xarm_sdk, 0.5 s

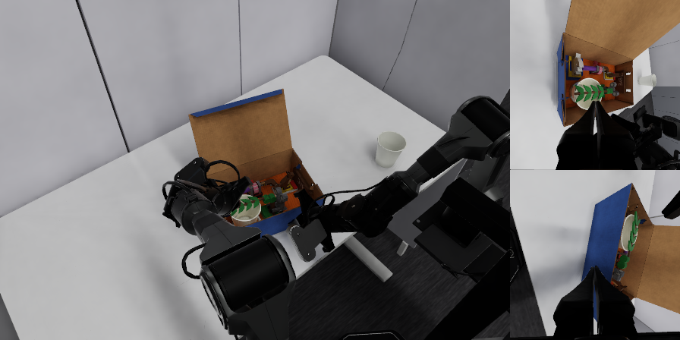R 218 38 83, 62 16 -76, 78 -1 63, 0. L 316 131 145, 22 -60 -77, -24 -79 56, 0. Camera -128 424 879, 51 -40 -76, -62 -79 0
right.set_servo_cartesian([218.5, 37.7, 83.4, 140.4, -7.5, 95.5])
right.set_gripper_position(0)
left.set_servo_cartesian([316.1, 131.2, 144.9, 143.9, -18.6, -3.8])
left.set_gripper_position(0)

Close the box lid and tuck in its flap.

right.set_servo_cartesian([242.8, -46.1, 184.7, 153.3, -21.4, 81.4])
left.set_servo_cartesian([294.3, 101.2, 144.8, 154.3, -16.8, -7.8])
